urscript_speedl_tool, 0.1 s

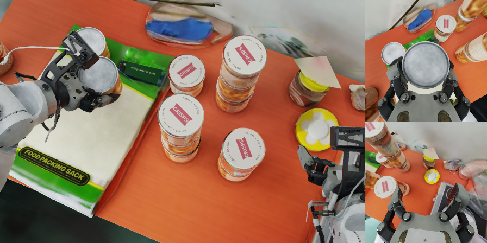R 281 826 205, 2 56 83, 100 1 -3, 120. L -174 900 371, 58 63 52, 67 0 -74, 90. Camera 1051, 0 95 30, 100 0 0

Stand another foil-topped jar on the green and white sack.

speedl(in_tool([0.000, 0.000, 0.000, 0.00, 0.00, 0.00]), a=5) # right
rq_move(0) # right
speedl(in_tool([-0.160, -0.172, 0.010, 0.17, -0.03, -0.12]), a=5) # left
rq_move(106) # left
